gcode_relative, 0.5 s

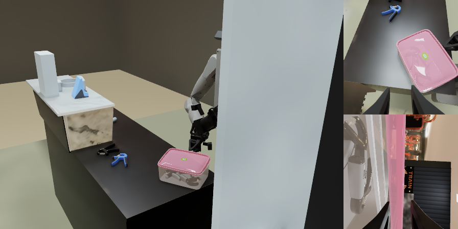R 420 55 128, 84 53 -13, 11 7 99, 26. L 581 299 376, 13 -75 -64, -99 -17 0, 26. Base. Head 0 55. Camera 1363 1347 937, -50 -80 -34, -85 53 0

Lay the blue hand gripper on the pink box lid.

T1 G91 G1 X-16.8 Y-10.8 Z-0.6 A0.0 B0.1 C0.1 S25.5
T2 G91 G1 X0.0 Y0.0 Z0.0 A0.0 B0.0 C0.0 S26.1
